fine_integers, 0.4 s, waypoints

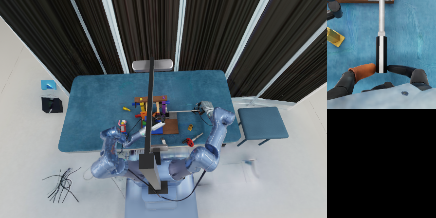R 456 -323 74, 3 49 -87, 100 -1 3, 17, tips 3 103 107, -8 120 133, -13 79 74, -29 85 66, -47 88 59. L 407 -10 179, 100 2 6, 2 -100 1, 15, tips -3 104 108, 14 122 132, 23 76 91, 36 82 75, 55 87 71. Camera -157 -29 1265, 47 -2 -88, -5 -100 -1
45646,-32290,7418,-19404,-19465,-5467,1749,350,10290,10672,-804,11978,13269,-1284,7860,7384,-2896,8457,6593,-4659,8759,5892,40688,-1012,17892,-21450,-334,-22872,1543,-317,10400,10826,1437,12168,13241,2279,7567,9137,3640,8158,7547,5477,8737,7136

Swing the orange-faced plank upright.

45659,-32346,7354,-19426,-19446,-5454,0,347,10283,10692,-801,11942,13256,-1284,7860,7384,-2891,8461,6575,-4657,8762,5883,40485,-920,18209,-22041,-338,-22297,0,-315,10399,10835,1435,12084,13215,2279,7567,9136,3643,8159,7554,5476,8736,7136
